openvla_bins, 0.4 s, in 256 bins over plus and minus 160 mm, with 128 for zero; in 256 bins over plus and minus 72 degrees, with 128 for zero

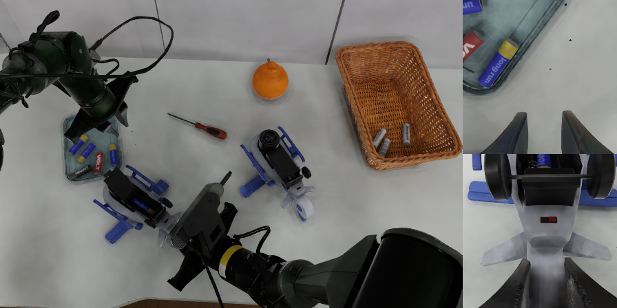R -93 140 721, -68 -14 72, 56 -72 40, 16. L -223 -55 787, 13 42 90, 61 -74 26, 21. Camera 761, 0 -48 -88

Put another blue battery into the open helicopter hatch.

128 128 128 128 128 128 0 87 111 165 134 128 129 53
